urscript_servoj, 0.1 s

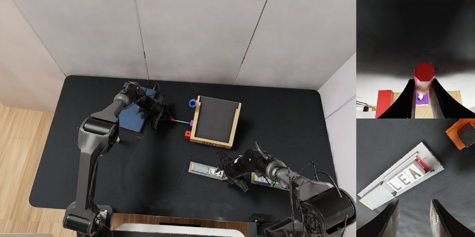R joints 25 91 -35 28 35 56, 193 -145 64, -3 32 -95, -80 -58 -17, 31. L joints -12 142 -102 -46 61 -67, 434 73 23, -10 -63 -77, 99 -15 0, 14. Camera -15 18 1012, 41 2 -91, 5 -100 1
servoj([0.4434, 1.5832, -0.6062, 0.4847, 0.6088, 0.9696]) # right
rq_move(175) # right
servoj([-0.2131, 2.4809, -1.7813, -0.8021, 1.0721, -1.1764]) # left
rq_move(220) # left

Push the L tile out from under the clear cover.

servoj([0.4644, 1.6195, -0.5751, 0.6687, 0.5285, 1.1601]) # right
rq_move(174) # right
servoj([-0.2174, 2.4808, -1.7801, -0.8072, 1.0673, -1.1744]) # left
rq_move(255) # left
